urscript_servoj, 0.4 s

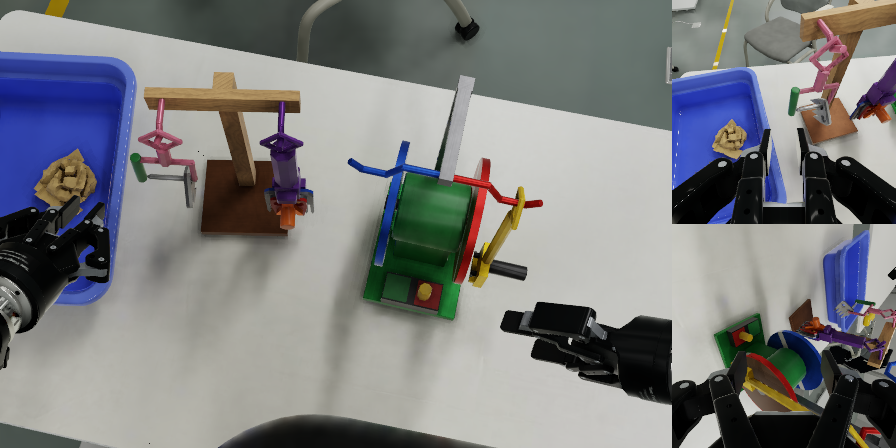R joints 62 -54 -9 93 -37 29 9, 303 -109 235, 11 77 -63, 9 62 78, 69. L joints -5 79 -32 -120 -78 -12 -24, 317 374 240, 81 -1 -58, -4 -100 -3, 26. Camera 78 32 1034, 35 9 -93, 25 -97 0
servoj([1.0881, -0.9400, -0.1570, 1.6162, -0.6435, 0.4980, 0.1498]) # right
rq_move(54) # right
servoj([-0.0878, 1.3753, -0.5501, -2.0943, -1.3590, -0.2155, -0.4250]) # left
rq_move(179) # left

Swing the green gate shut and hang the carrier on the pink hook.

halt
